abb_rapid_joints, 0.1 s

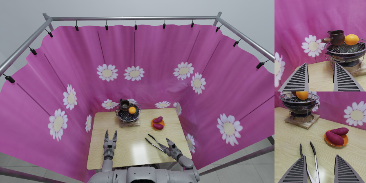R joints -130 -18 28 -158 9 -44 31, 336 -235 138, 71 31 -63, 47 -88 9, 78. L joints 134 2 3 -154 11 16 3, 398 242 226, 96 6 -26, 1 -98 -18, 70. Camera -65 32 1307, 66 -2 -75, -1 -100 2
T_ROB_R: MoveAbsJ [-130.3,-17.6,27.6,-158.0,9.0,-44.1,30.8], vmax, fine, tool0;
T_ROB_R: g_MoveTo 77.6;
T_ROB_L: MoveAbsJ [133.6,1.8,2.5,-154.2,11.1,16.3,3.2], vmax, fine, tool0;
T_ROB_L: g_MoveTo 70.1;

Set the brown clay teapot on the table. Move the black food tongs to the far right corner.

T_ROB_R: MoveAbsJ [-123.0,-31.5,29.9,-151.6,11.3,-50.2,41.0], vmax, fine, tool0;
T_ROB_R: g_MoveTo 79.9;
T_ROB_L: MoveAbsJ [128.2,6.5,6.8,-149.6,24.0,16.2,7.6], vmax, fine, tool0;
T_ROB_L: g_MoveTo 70.0;
